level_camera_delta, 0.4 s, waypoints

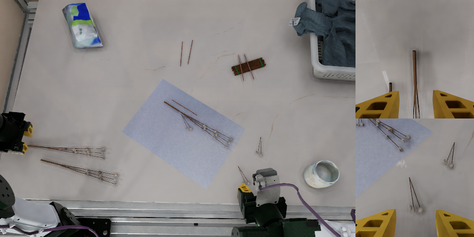R 159 801 115, -17 63 76, 98 6 17, 35. L -451 794 243, 5 100 0, 13 0 99, 28. Camera 856, -4 93 35, 100 4 0

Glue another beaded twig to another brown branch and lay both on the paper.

R511498496508500496501 L500500500500500500501
